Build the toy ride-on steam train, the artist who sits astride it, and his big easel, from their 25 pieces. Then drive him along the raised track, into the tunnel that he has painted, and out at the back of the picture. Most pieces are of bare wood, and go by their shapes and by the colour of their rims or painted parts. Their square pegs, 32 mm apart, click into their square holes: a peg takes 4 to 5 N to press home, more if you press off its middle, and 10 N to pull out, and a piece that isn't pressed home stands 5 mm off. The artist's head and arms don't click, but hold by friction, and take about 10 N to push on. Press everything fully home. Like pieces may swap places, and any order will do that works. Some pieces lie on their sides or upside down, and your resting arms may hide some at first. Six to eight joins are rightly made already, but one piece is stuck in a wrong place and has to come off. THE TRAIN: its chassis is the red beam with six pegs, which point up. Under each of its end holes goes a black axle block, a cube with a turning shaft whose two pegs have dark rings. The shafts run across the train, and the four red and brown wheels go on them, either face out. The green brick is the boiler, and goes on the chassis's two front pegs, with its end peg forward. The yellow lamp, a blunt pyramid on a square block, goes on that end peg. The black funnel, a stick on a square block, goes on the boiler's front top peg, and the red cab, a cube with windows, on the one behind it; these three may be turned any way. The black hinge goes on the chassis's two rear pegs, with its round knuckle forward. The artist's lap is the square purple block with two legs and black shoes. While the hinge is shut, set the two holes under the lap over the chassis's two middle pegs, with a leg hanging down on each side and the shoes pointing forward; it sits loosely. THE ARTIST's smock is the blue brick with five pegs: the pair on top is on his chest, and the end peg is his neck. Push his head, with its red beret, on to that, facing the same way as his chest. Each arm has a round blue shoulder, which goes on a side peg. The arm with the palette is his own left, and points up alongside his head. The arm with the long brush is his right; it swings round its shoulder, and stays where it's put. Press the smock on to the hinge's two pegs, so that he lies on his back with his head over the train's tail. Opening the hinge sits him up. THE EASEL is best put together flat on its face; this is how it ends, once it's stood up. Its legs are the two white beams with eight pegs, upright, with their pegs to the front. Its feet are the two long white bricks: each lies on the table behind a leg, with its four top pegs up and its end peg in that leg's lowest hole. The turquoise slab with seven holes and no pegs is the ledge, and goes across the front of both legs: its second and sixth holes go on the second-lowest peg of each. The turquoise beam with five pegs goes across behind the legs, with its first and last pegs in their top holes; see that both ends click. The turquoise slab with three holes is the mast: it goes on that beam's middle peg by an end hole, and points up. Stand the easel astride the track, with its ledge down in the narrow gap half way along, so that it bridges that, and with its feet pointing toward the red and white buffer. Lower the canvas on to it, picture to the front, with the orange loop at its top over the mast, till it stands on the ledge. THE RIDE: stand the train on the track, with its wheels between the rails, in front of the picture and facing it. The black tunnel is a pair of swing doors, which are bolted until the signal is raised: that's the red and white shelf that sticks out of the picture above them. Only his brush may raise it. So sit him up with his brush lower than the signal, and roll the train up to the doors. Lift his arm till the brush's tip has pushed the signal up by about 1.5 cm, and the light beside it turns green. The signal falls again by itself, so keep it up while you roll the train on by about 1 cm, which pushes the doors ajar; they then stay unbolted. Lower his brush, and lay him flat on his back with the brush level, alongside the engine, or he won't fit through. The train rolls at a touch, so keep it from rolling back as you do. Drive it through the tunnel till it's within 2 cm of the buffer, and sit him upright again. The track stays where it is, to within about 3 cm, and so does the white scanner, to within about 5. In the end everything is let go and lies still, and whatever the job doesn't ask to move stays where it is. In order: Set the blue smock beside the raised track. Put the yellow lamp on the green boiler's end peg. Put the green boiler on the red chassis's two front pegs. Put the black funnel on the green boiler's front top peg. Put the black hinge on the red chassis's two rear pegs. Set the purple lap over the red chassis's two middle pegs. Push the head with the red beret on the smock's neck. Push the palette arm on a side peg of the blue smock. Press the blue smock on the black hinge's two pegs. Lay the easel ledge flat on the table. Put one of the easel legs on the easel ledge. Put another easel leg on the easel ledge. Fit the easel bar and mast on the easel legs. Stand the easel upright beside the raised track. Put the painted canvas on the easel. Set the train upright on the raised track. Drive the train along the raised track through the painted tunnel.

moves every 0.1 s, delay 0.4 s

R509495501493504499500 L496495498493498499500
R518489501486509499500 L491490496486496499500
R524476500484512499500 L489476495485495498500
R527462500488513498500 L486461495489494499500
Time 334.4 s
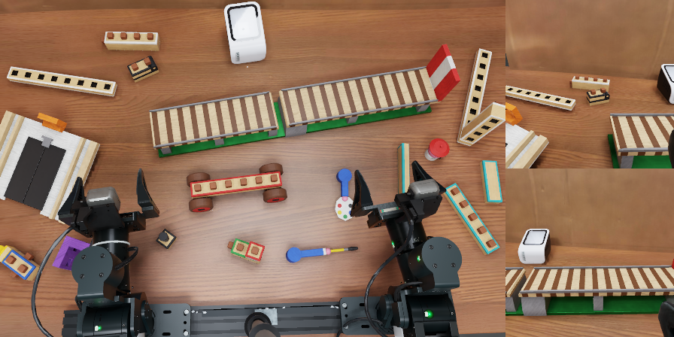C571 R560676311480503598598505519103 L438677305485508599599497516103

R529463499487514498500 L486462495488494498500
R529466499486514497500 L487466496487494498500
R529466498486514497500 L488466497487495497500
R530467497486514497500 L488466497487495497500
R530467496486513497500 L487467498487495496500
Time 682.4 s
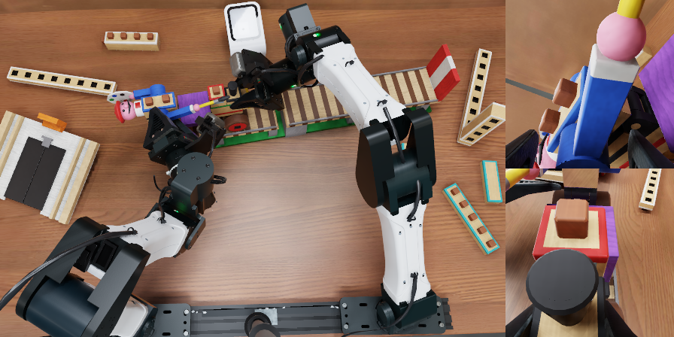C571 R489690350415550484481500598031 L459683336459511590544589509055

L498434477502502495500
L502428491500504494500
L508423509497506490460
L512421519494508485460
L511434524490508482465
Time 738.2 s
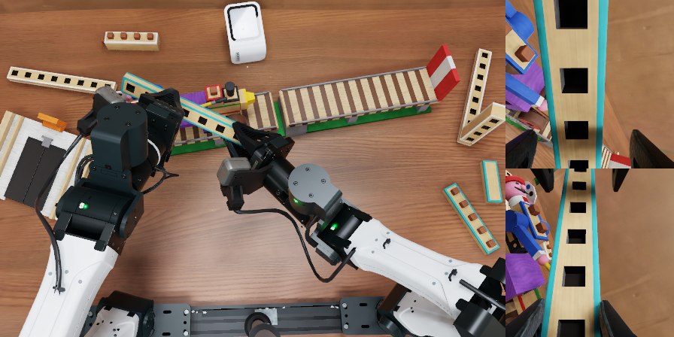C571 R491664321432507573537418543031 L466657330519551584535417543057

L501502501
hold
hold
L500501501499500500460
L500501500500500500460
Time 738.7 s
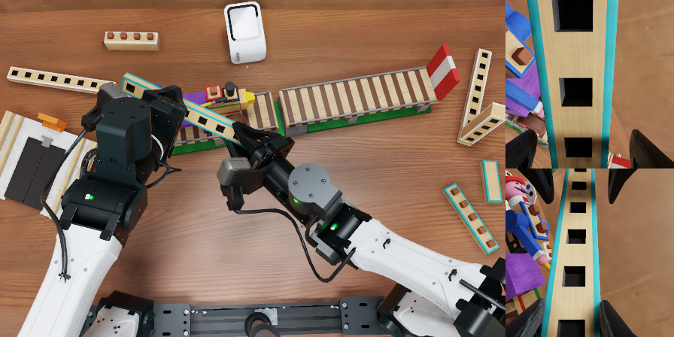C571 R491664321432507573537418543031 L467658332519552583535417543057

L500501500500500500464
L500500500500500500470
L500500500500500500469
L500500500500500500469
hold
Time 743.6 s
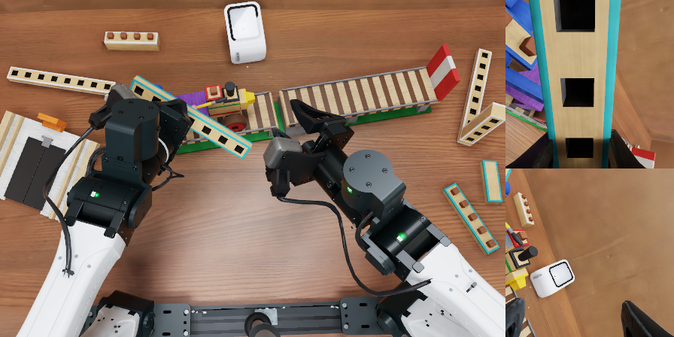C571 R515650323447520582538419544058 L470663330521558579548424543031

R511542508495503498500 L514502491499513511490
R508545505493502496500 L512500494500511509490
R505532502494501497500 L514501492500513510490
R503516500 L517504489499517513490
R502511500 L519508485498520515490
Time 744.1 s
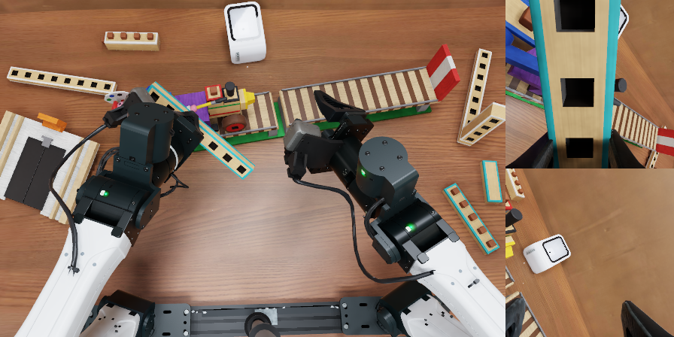C571 R523655328454522586541419543058 L474668326524565572563433539031

R502511500 L519508485499522516490
R502511500 L518507484500522516490
R502512500 L518508483500523516490
R502512500 L516509483499523516490
R502512499 L514511482499523516490
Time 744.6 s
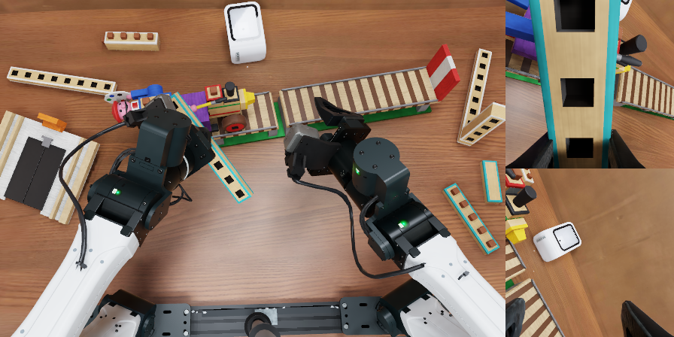C571 R524660329455527586539420545058 L479673321526573563580446528031

R502512499 L514511482499524515490
R502512499 L514510481500524515490
R502512499 L512513480499525515490
R502512499 L511514479499525514490
R502512499 L509516478498525514490
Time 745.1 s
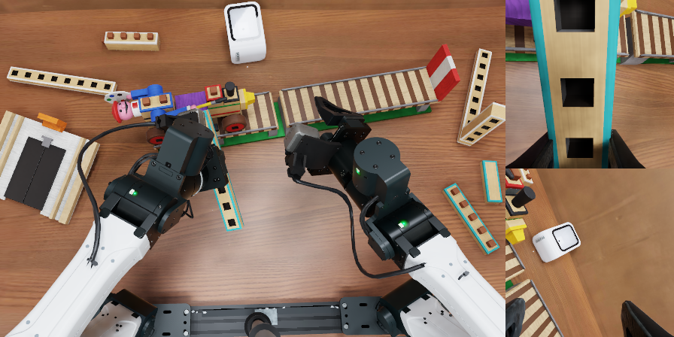C571 R524660329455526586540420545058 L484679313528581552593464505031

R501510499 L509518476497525514490
R500506500 L507521474497525515490
R500503500 L506522473497525515490
R500502501 L503524473496525515490
R500502501 L501524474496525515490
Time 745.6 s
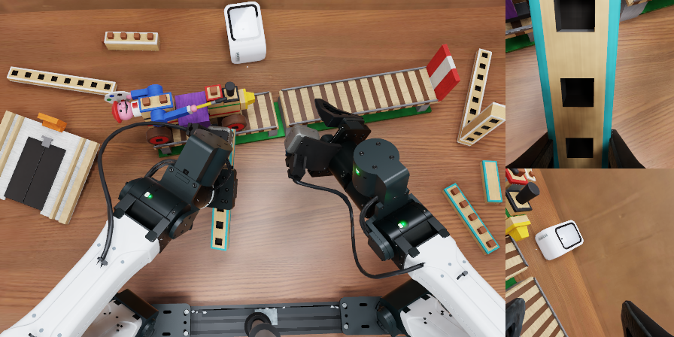C571 R524662328456528585539420546058 L489684306528587542595480477031

R500502500 L500524474496526514490
R500502500 L499523473496526514490
R500502500 L498523472496526514490
R500502500 L498523472496526513490
R500502500 L497523472496526513490
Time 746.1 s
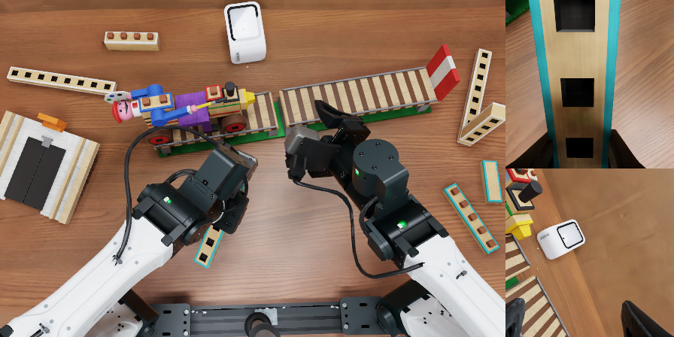C571 R524662328455528585539421546058 L491691297524592530586494449031

R500502500 L495523472495527513490
L494523473495527513490
L493522473495527512490
L493522473495527512490
L492522472495527512490
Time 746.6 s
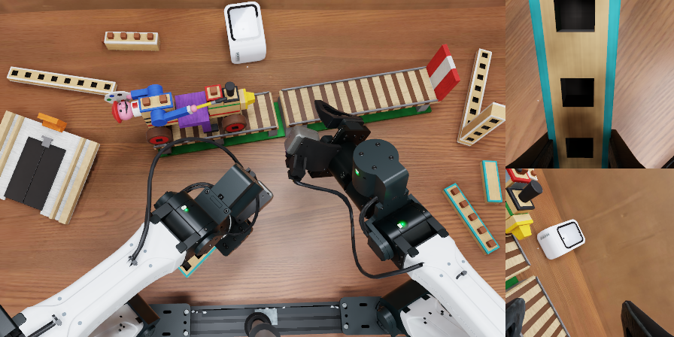C571 R524662328455528585539421547058 L492698288518596519566502425031

L490522472494527512490
L489521473494527512490
L488521474494527511490
L487521474494527511490
L489527481495519509490
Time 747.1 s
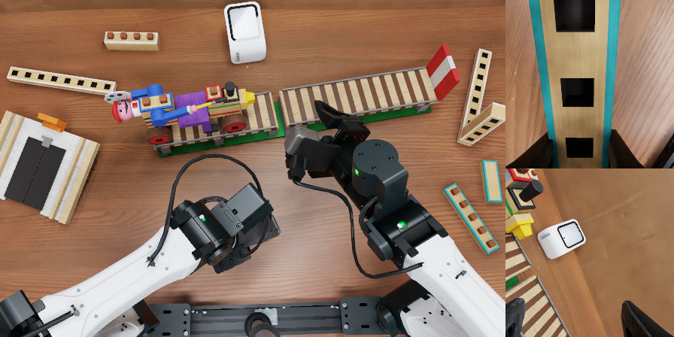C571 R524663328455528585539421547058 L491705280511599509537505407031

L492530487497512506490
L493530492498506504490
L493524492498504503490
L494519493498503503490
L494517494499503503490
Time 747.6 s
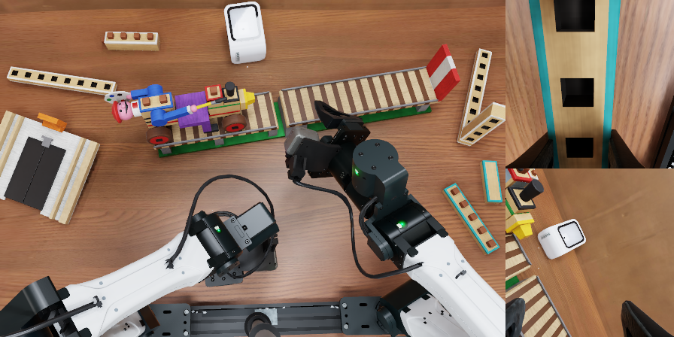C571 R524663328455528585539421547058 L488714273502600502511502401031

L495515494499502503490
L494513494498502503490
L494512494499501503490
L495512495499501503490
L494513494499501503490
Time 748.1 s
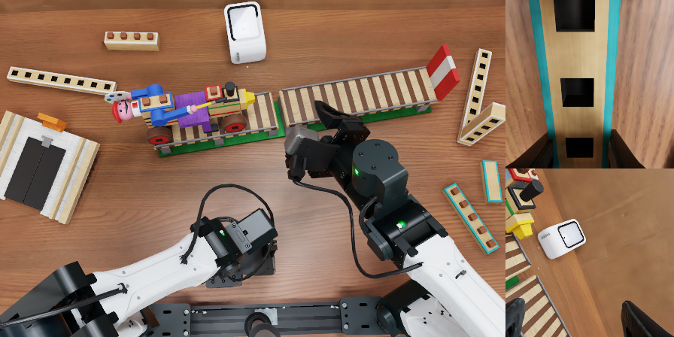C571 R524663328455528585539421547058 L488721272502600501508501400031

L494511494499501503490
L494508494499501503490
L495505495499501503490
L495504495
L495504495
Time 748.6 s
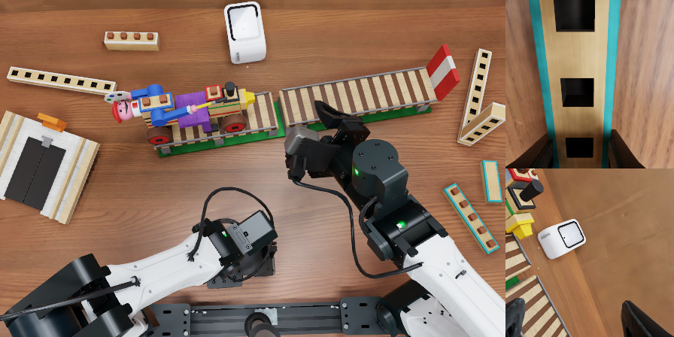C571 R524663328455528585539421547058 L488725272501600501508501400031

L495504495
L495504495
L495504495
L495504495
L495504495
L496503496
L497502497
L497502498
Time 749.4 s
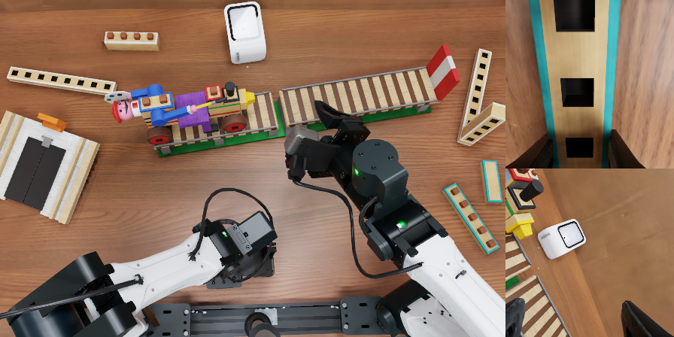C571 R524663328455528585539421547058 L488725272501600501508501400031

L497502498
L497502498
L497502499
L497502498
L497502498
L497501499
L497501499
L497501499
L497502499
L497501499
L497501499
L497501499
L497501499
L497502499500500501527
L497501499500500501527
L497501499500500501522
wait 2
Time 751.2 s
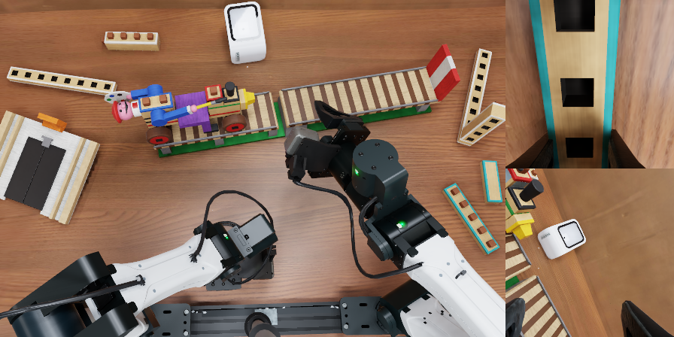C571 R524663328455528585539421547058 L487726271500600501507501400034

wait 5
L502489500
L503478501
L507467504501500497500
L517460510504500493500
L502457509504500493500
L483458507503500495500
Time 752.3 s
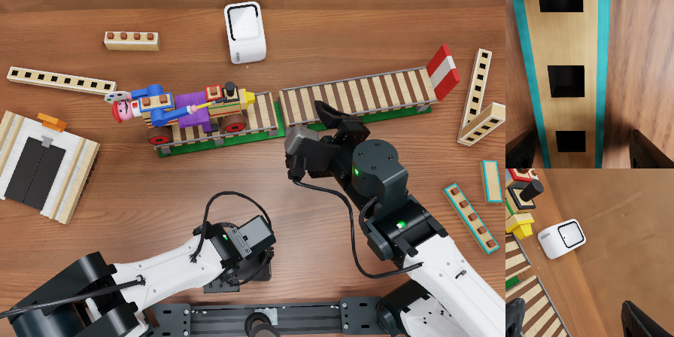C571 R524663328455528585539421547058 L484725269494600497507497400057

L486475507503500495500
L500491510504502494500
L505503507502502496500
L503506505502501497500
L499509501
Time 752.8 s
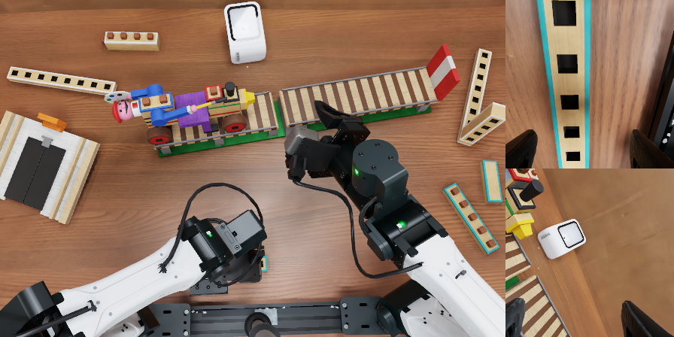C571 R524663328455528585539421547058 L479712269497600498508499400057

L498510501
L499509501
L499509501
L499506501
L499504502
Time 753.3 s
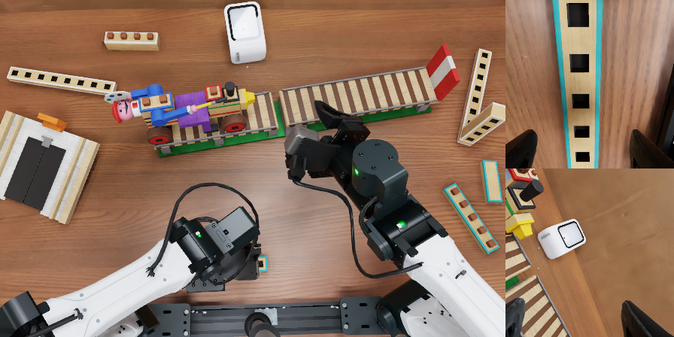C571 R524663328455528585539421547058 L480714270500600501506501400057

L500502502
L500502502
L500501502
L500501502
L500501502
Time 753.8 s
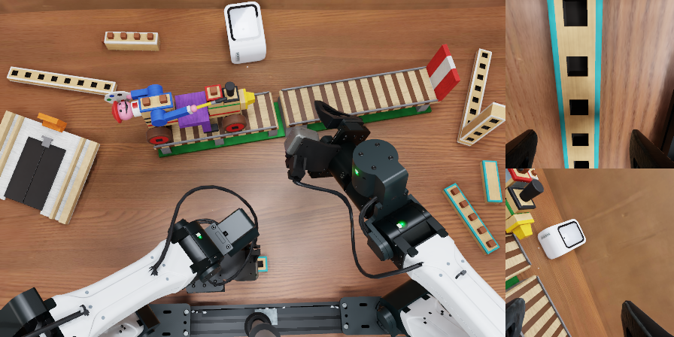C571 R524663328455528585539421547058 L480716270499600501506501400057

L500501502
L500501502
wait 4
L500508500
L500514500
L498516499
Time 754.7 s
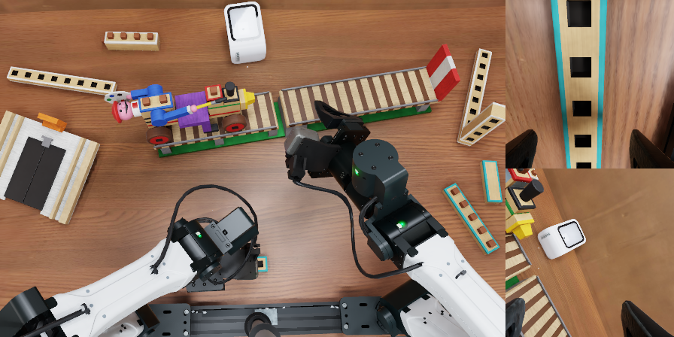C571 R524663328455528585539421547058 L480716271500600501506501400057

L497510499
L499508499
L500508500
L499509499
L499508499
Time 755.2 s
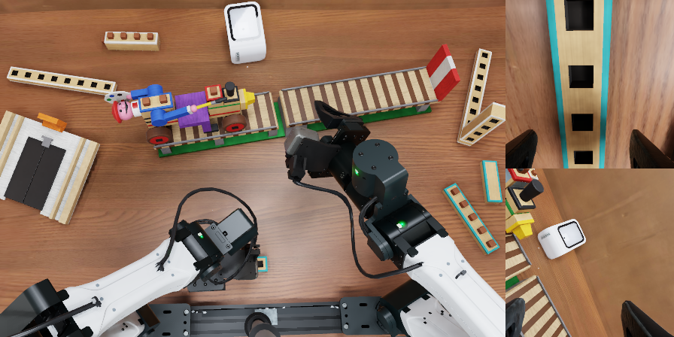C571 R524663328455528585539421547058 L479721271500600501506501400057

L499508499
L500508500
L499506499
L499503500
L500500500
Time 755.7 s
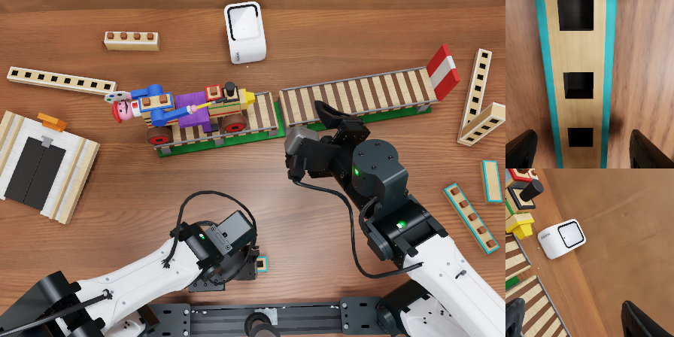C571 R524663328455528585539421547058 L480724271500600501506501400057

hold
hold
L501499500500499500460
L501499500500499500460
L501499500500499500464
L501500500500499500470
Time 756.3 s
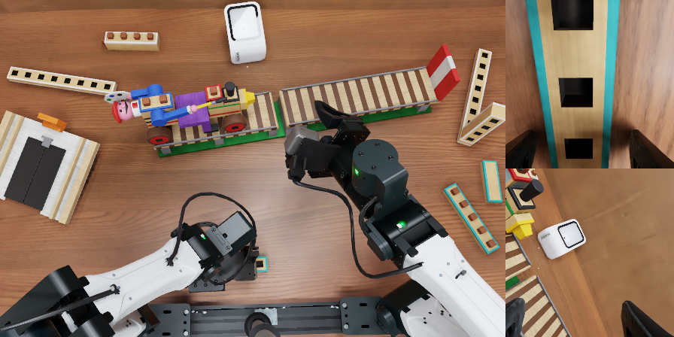C571 R524663328455528585539421547058 L479726271500600500506501400057

L501499500500500500470
L501499500500500500470
hold
hold
hold
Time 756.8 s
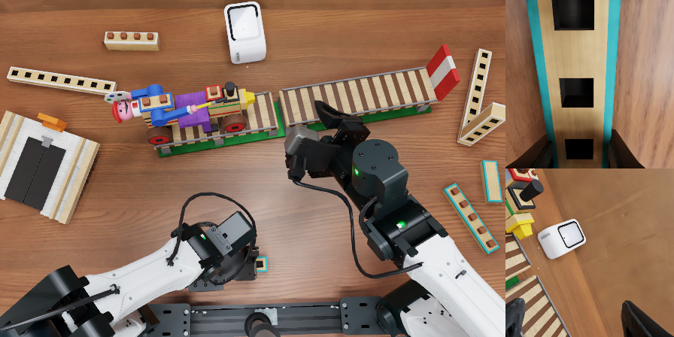C571 R524663328455528585539421547058 L479726271500600500506501400031

hold
L501484500
L500469500
L504471504
L521475517505491494490
L528480521503484496490
R512491503499503500500 L528482521502479497490
R523481507499507499500 L527484519501478498490
R527471508500508500500 L522486516501480498490
R527452507504508502500 L523487516501480498490
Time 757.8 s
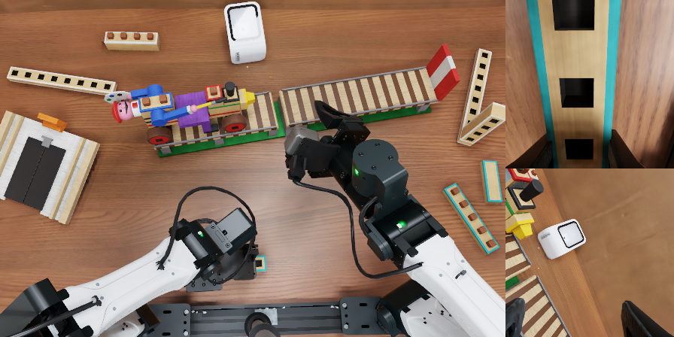C571 R524663328455528585539421547058 L480718272498600500512500401031

R530449503504508502500 L524487516501480498490
R528453501504508502500 L523488515501481498490
R528454498504507502500 L524488514501481498490
R530455495503508501500 L524488514501481498490
R529456493503507501500 L524489514501482498490
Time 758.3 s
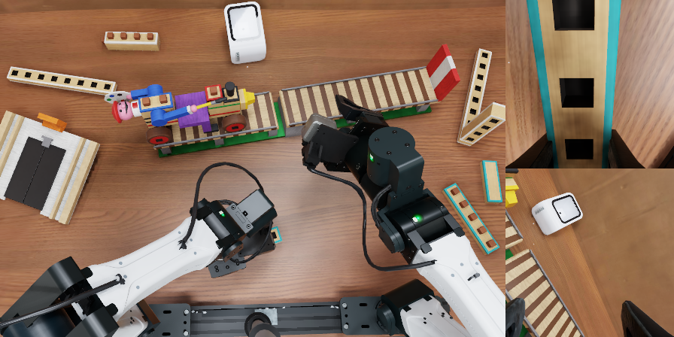C571 R536660331467536587542423548058 L488715279498600500537500407031

R528454490504507501500 L524489514501482498490
R529456486503507501500 L525490514501481498490
R526459485503507501500 L524490514501482498490
R515466490505504501500 L526491515501479498490
R505475494505501501500 L529491517501477498490
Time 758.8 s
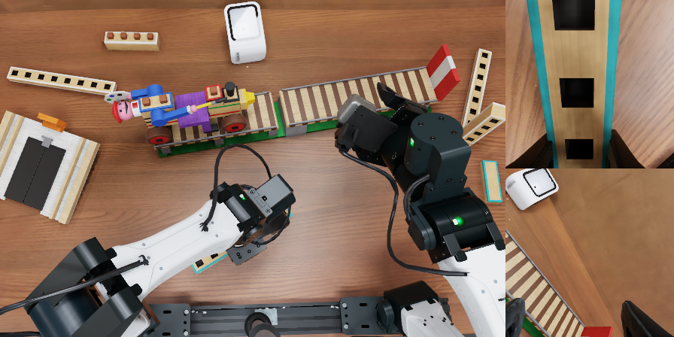C571 R549649330479539590548424544058 L495712284498600500557501418031

R501483496504499500500 L532491518501474498490
R500484496503499500500 L533492518500473498490
R500484496503499500500 L532493518500472498490
R500484497504499500500 L532495517500472498490
R500484497504499500500 L532496516500472497490
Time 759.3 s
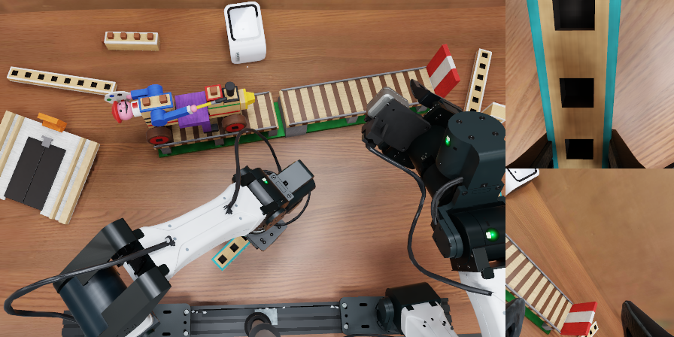C571 R556643327485539591551424541058 L504711291498600500576501435031

R500484497504499500500 L533497515500472497490
R499484497504499500500 L532498514500472498490
R500484497504499500500 L532499514500472498490
R500484497504499500500 L531500513500472498490
R499484497504499500500 L531501513500472498490
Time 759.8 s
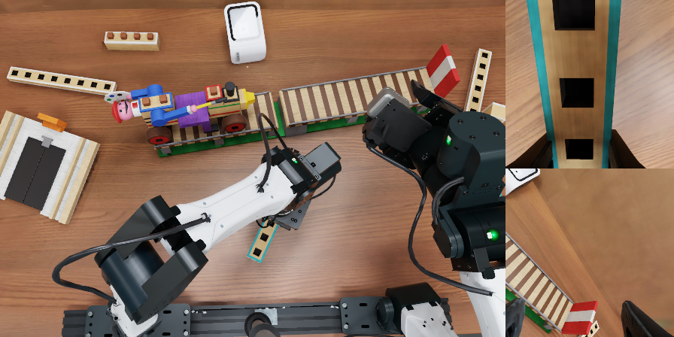C571 R556643327485539591551425541058 L515711298499600500593501464031

R499484497504499500500 L522510508500479498490
R499485497504499500500 L515518504500487498490
R499485497504499500500 L509521500500494499490
R499484497504499500500 L505521498499497500490
R500484497504499500500 L501520495
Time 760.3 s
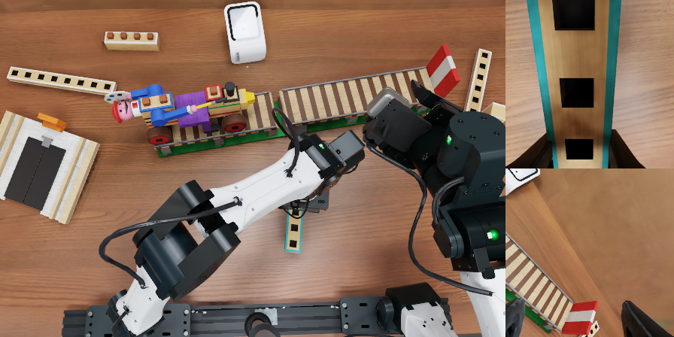C571 R556643327485539591551425541058 L525714304498600499600502496031

R499484497504499500500 L500519494
R499484497504499500500 L500516494
R500485497504499500500 L500514495
R500484497504499500500 L500514495
R499484497504499500500 L500514495
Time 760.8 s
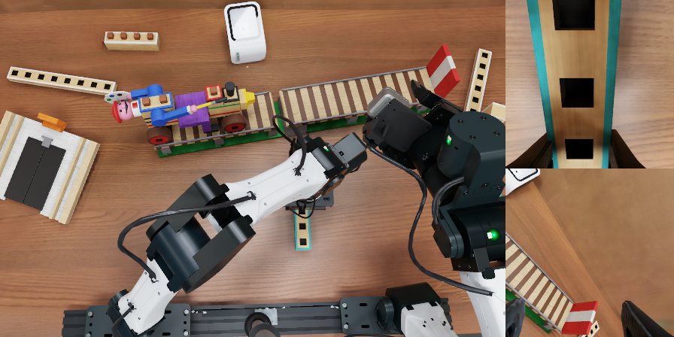C571 R556643327485539591551425541058 L527720306500600500600500502031

R499484497504499500500 L499515494
R499484497504499500500 L500512494
R499484497504499500500 L500509495
R499484497504499500500 L500506495
R500487497503499500500 L501506495
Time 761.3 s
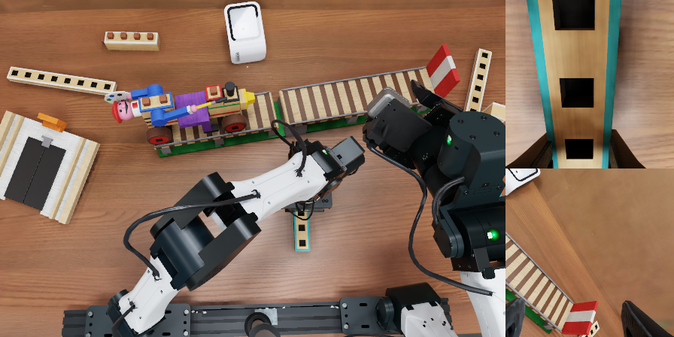C571 R556643327485539591551425541058 L527724306500600500600500502031

R500491497 L501505495
R500497499 L500505495
L500505495
L500505495
L501505496
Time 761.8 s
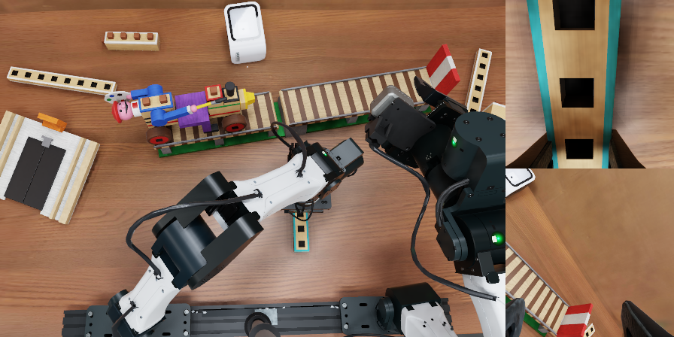C571 R556639327484536592552424539058 L527725305500600500600500502031

L501505496
L501505496
L501504496
L501504496
L500504496
L500504496
L500504496
L501503496
L501503496
L501503497
L500503498
L500503498
L500502498
L500502498
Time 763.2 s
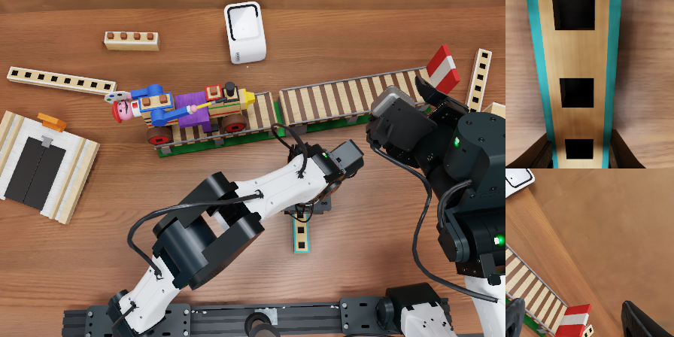C571 R556639326484536592551423539058 L527726305499600500600501502031

L500502498
L500502498
L500502498
L500502498499500500527
L500502498500500500527
L500501499500500500522
L500501499
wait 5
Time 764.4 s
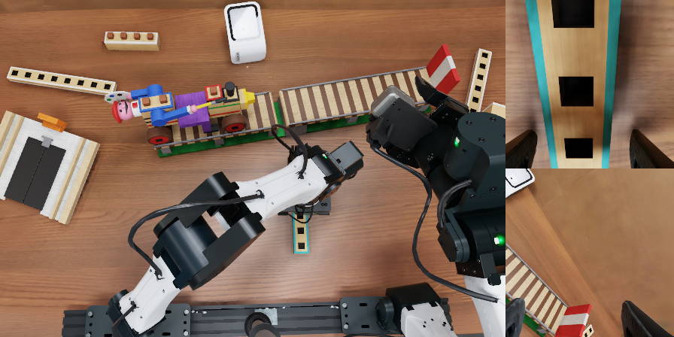C571 R556639326484536592551423539058 L527726304499600499600501502057

hold
L500489500
L500478501
R510491490499503500500 L501467503
R520482480498507500500 L507457507503500497500
R523473474500508500500 L514446512509504492500
R521470472502507500500 L518437515514508489500
R517476476502506500500 L518436514516510489500
R515481476501505500500 L516434516518512490500
R514484474500505500500 L512435516518512491500
R512484474500505500500 L510437517518512492500
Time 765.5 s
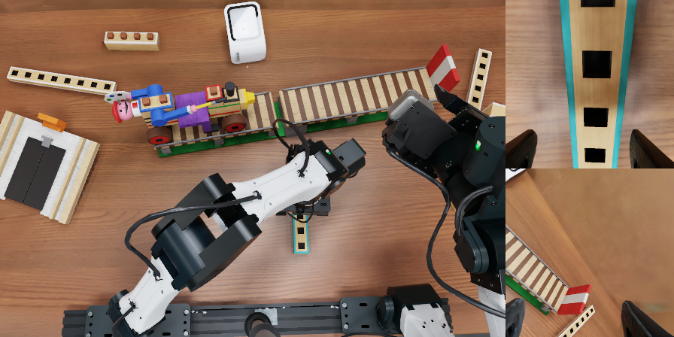C571 R563633319492541591554425539058 L526719303497600498600503501057

R506487483 L509434518519512492500
R501493493 L507432518520512492500
R499498497 L505432518520512492500
L503430520520511492500
L501430522520511493500
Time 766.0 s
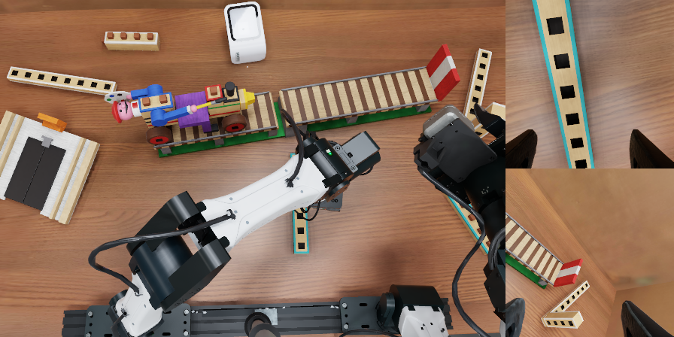C571 R569627309500542591557425534058 L531702306508599513599494487057

L500430522520511493500
L497443519517508495500
L494444523517507495500
L492443528517506495500
L490437535519506494500
